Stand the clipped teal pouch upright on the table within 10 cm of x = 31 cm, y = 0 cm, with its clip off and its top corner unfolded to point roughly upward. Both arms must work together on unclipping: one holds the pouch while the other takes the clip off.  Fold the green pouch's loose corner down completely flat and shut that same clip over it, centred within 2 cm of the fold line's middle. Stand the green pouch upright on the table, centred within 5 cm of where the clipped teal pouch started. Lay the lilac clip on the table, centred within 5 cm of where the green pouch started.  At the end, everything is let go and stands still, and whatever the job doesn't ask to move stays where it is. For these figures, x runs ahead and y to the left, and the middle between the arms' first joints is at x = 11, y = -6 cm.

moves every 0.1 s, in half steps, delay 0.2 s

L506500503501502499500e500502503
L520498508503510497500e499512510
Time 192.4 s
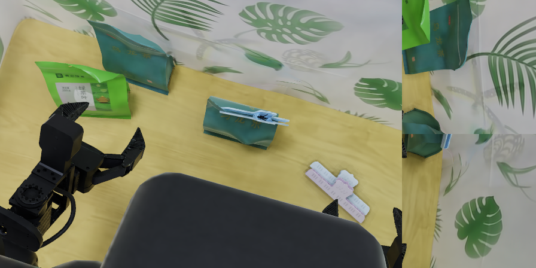C578 R570711272509560580599503486095e548636143 L467711308536558573589501455095e415639187

L540496517506518494500e496522521
L555492523510526493500e495534531
L571490525513536493500e493542541
L578488523514542494500e494546552
L581488520514548494500e494550561
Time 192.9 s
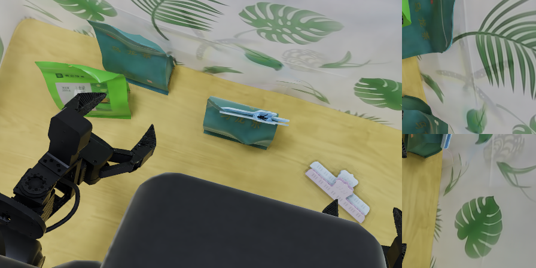C578 R570711272509560580599503486095e548636143 L477710311550553569581500441095e414644192

L581490515516552496500e495552568
L572494512517552500500e495550574
L561500504514554503500e497546578
L548504499513554507500e498540579
L531510500511552511500e498534579
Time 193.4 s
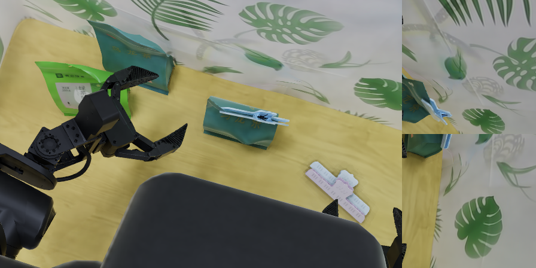C578 R570711272509560580599503486095e548636143 L497708312579544544546507411095e413655207

L518512498510548513500e498528576
L504514501509542514500e499522569
L496516501507536515500e501516562
L492514503506530514500e499512552
L490510504504522510500e500508540
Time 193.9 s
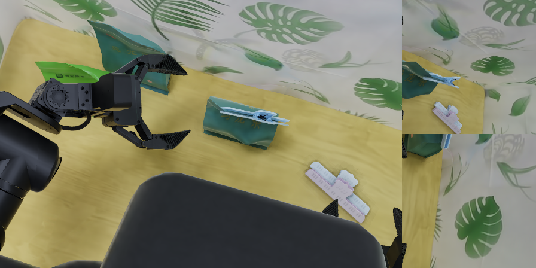C578 R570711272509560580599503486095e548636143 L503711310586551510502516401095e412663225

L494506506503512506500e502504524
L497504503e500502511
hold
hold
hold
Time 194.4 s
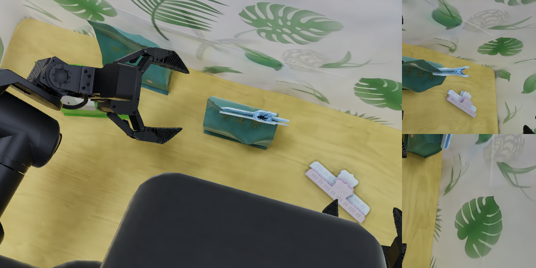C578 R570711272509560580599503486095e548636143 L501713310583556500487519403095e412664233

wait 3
L511508500500500500485
L524516501500502500485
L533518501500502500470
L535520501500500500476
L538522498499500499468
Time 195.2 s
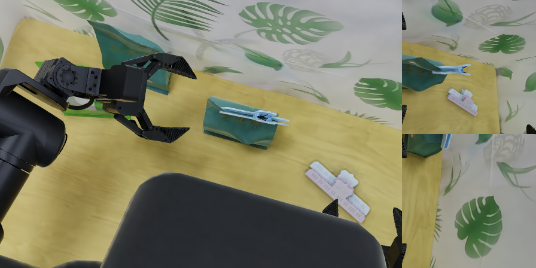C578 R570711272509560580599503486095e548636143 L504716310582557499486518403082e414665234

L538522498499500499477
L540522500501500499469e510506518
L541524498501500499478e509504520
L535524493500502500474
L531520494499502499483
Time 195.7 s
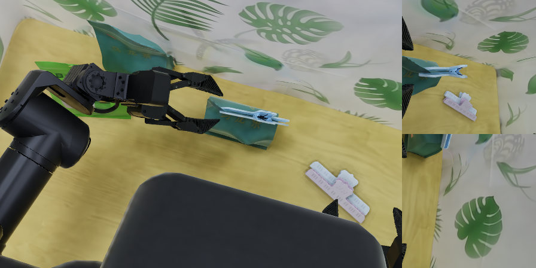C578 R570711272509560580599503486095e548636143 L514722310583556499486519403033e418667237

L520510497499500499473
L507502501500498500480
L503498503500498500489
hold
hold
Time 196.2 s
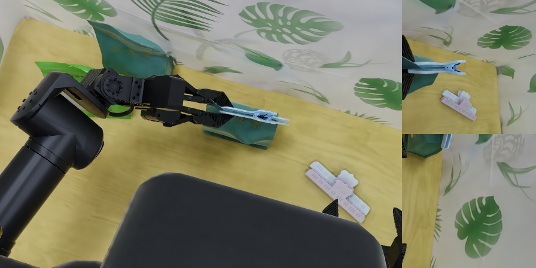C578 R570711272509560580599503486095e548636143 L517725309583556498485518403003e420668238

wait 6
L499480496
L496462493
L480468463501498499498
L464484434500494500498
L454500413499494501498
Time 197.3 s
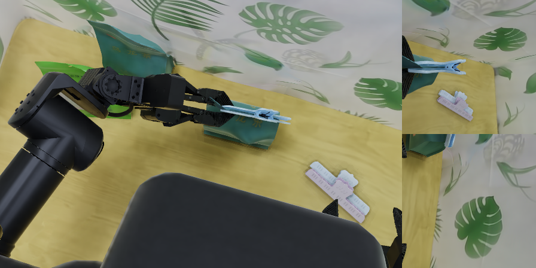C578 R570711272509560580599503486095e548636143 L517720308583556499487518403002e418667235

L452502411499494501498e445454424
L451504413499494501498e448448427
L454504410
L465514430497498500498
L474526452
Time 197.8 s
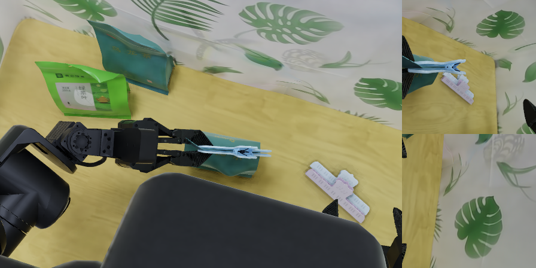C578 R570711272509560580599503486095e548636143 L506719286583556505493519402002e408657217

L486530478
L493530490
L499516499
hold
hold
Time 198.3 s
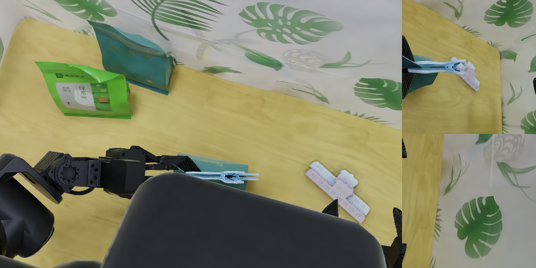C578 R570711272509560580599503486095e548636143 L502725280583556505494518402002e405653211

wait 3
R496500504501498501500e501502501
R487498516504492501500e504508504
R476494530509486503500e509518511
R464490546516478504500e514528517
R451486556520470505500e519534524
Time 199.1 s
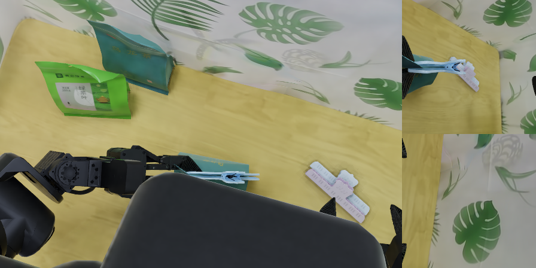C578 R568710274506558581599505490095e549637144 L502725280583556505493518402002e405653212

R443486559520464505500e523542531
R436480560521460504500e526546536
R430478555524454501500e530548544
R423478545524450501500e533548546
R423482533521446498500e536548552
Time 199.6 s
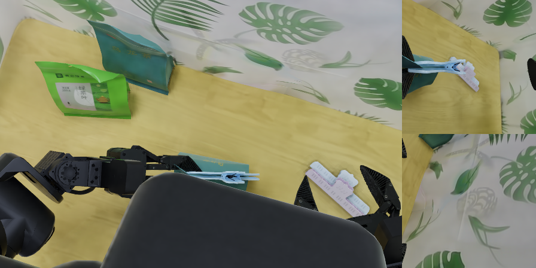C578 R551705288472540587596508528095e555647152 L502725280583556505493518402002e405653212

R424486521521442496500e536546558
R432492506520440491500e539542560
R442502494517440488500e539538563
R455508484515442487500e539534563
R467516474511444486500e537528562
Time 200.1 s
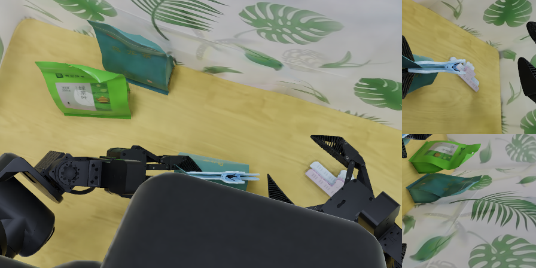C578 R532702290434529569572498570095e562657164 L502725280583556505493518402002e405653212

R481524468508448483500e535522559
R494526469507452482500e532518556
R504528467505456483500e530514552
R512524473504462484500e526510545
R517524477501470487500e520508537
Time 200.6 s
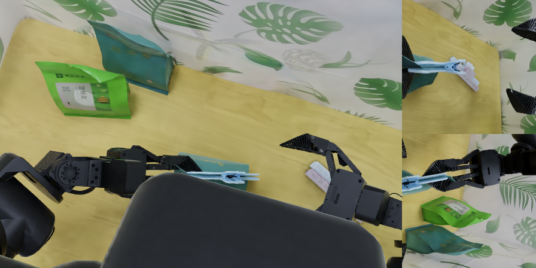C578 R525707281412535533529484594095e570663178 L502725280583556505493518402002e405653212

R514516486501480490500e516504527
R508510491501488493500e510502513
R504504496500494497500e506500506
hold
hold
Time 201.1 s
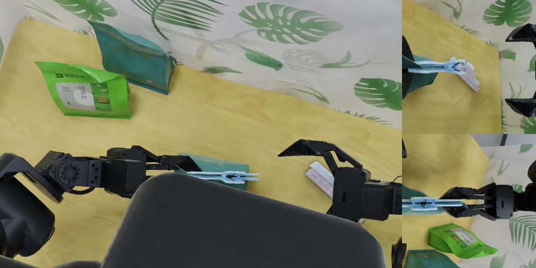C578 R528711276411543515507481598095e575665185 L502725280583556505493518402002e405653212

hold
hold
R492506503500500500484
R482512507499500499484
R473514510499500499469
R470512510500500500476e504502510
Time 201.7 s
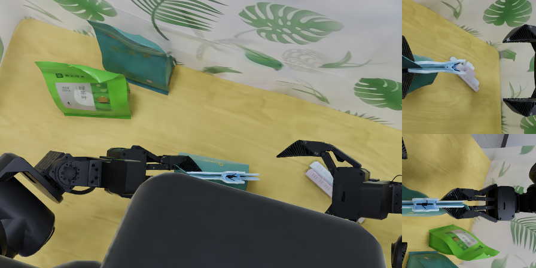C578 R527713276411544514507482598085e575665186 L502725280583556505493518402002e405653212

R469514509500500500468e506500508
R468518505499498499477
R466516506500498500473
R468512507501500501482
R480508506500500500460
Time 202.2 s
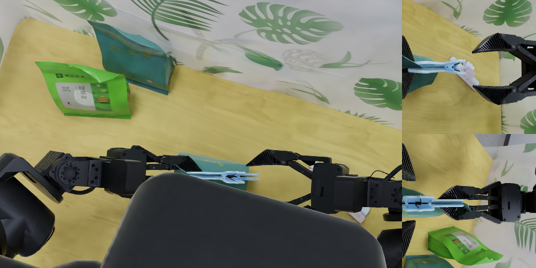C578 R520717278411544513506483598046e574666188 L502725280583556505493518402002e405653212

R492502503500500500464e507498501
R499498501500500500475e508498500
R501500499500500500488
R499498501501500501488
R499498501501500501488
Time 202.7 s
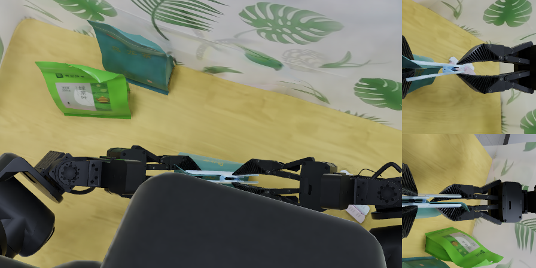C578 R516718278411544513506483598013e573666189 L502725280583556505493518402002e405653212

hold
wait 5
R503484497
R503468494
R506448494497504497490
R508436497496508496490
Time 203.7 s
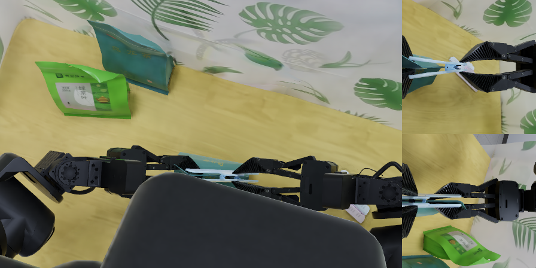C578 R516715279411543514506482598013e573666188 L502725280583556505493518402002e405653212

R527434532489520492490 L500502500500498500516
R546440565481532487490e509500506 L500502500500498500516
R562456586484534487490e517504534 L506490500500500500527
R575478590487530487490 L514476500499500499520
R570490580489524489490 L525448494499500499522
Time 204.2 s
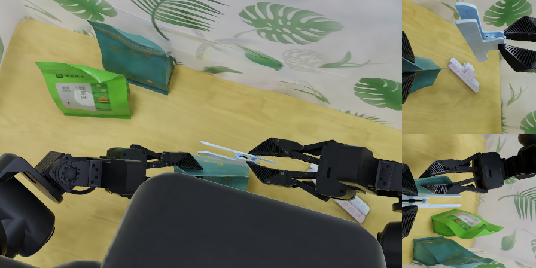C578 R523702287417551524524494597013e574665186 L502725281583556505494518402016e405653211

R556488569491520492490 L530430487499500499514
R537492548494514494490 L534418483500502497516
R524494532496508496490 L531418483500500497511
R513498515 L524436487501500499510
R503500506e514496503 L517456488501500499505e493492496
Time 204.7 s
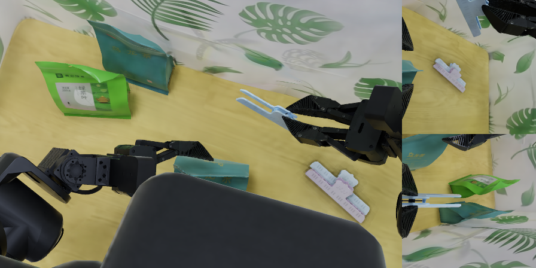C578 R538700304427560533542500591013e577666197 L508711279583556505494517402044e406652208

Re513496498 L508478494e490494502
R501504496 L503492494
hold
hold
hold
